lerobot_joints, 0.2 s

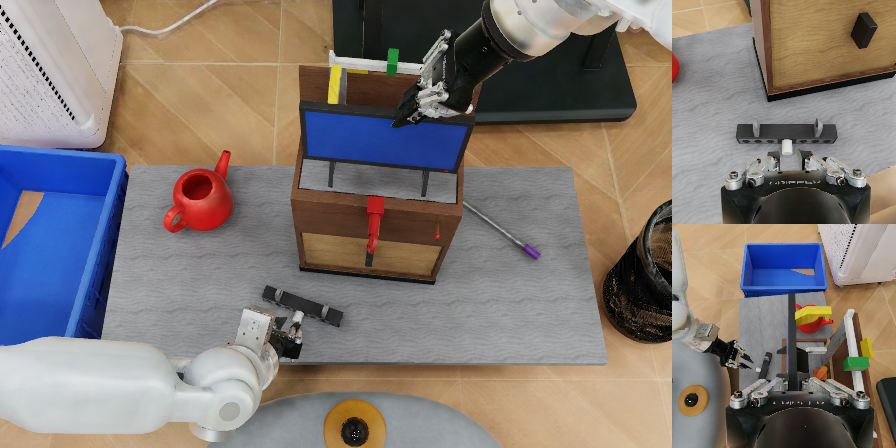R joints 74 57 -104 90 83 -29 -56, 490 -44 659, 5 50 -86, 99 -11 0, 10. L joints 0 -40 90 -120 -95 -1 -52, 373 103 231, 53 -21 -82, -34 -94 2, 21. Camera 84 27 1233, 43 0 -90, 0 -100 0
{"right_j1.pos": 73.9, "right_j2.pos": 57.3, "right_j3.pos": -104.4, "right_j4.pos": 89.7, "right_j5.pos": 83.0, "right_j6.pos": -29.4, "right_j7.pos": -55.8, "right_grip.pos": 10, "left_j1.pos": -0.1, "left_j2.pos": -40.0, "left_j3.pos": 89.5, "left_j4.pos": -119.6, "left_j5.pos": -94.8, "left_j6.pos": -0.8, "left_j7.pos": -52.3, "left_grip.pos": 21}

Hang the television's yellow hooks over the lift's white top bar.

{"right_j1.pos": 74.9, "right_j2.pos": 59.4, "right_j3.pos": -107.2, "right_j4.pos": 87.9, "right_j5.pos": 84.3, "right_j6.pos": -27.5, "right_j7.pos": -56.3, "right_grip.pos": 0, "left_j1.pos": 0.5, "left_j2.pos": -40.9, "left_j3.pos": 90.1, "left_j4.pos": -118.6, "left_j5.pos": -94.2, "left_j6.pos": -0.8, "left_j7.pos": -52.5, "left_grip.pos": 22}
